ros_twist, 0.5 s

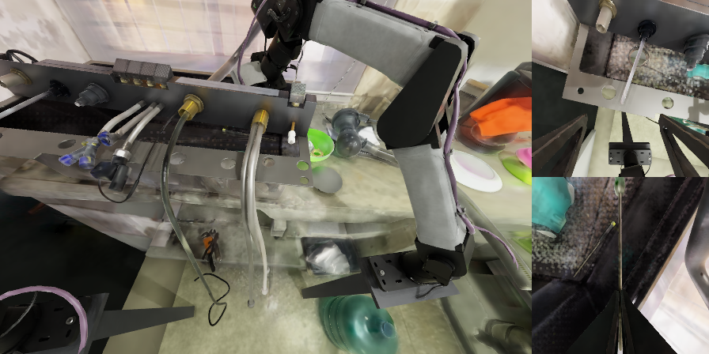R 506 -77 216, 54 26 -80, 72 36 60, 2. L 271 442 314, 45 -1 -89, 1 -100 2, 90. Camera -17 -15 463, 59 -13 -80, -13 -99 6

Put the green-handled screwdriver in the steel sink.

right_twist: {linear: {x: -0.006, y: -0.011, z: -0.131}, angular: {x: 0.01, y: 0.35, z: 0.02}}
right_gripper: {position: 0.000}
left_twist: {linear: {x: 0.000, y: 0.000, z: 0.000}, angular: {x: 0.00, y: 0.00, z: 0.00}}
left_gripper: {position: 0.090}
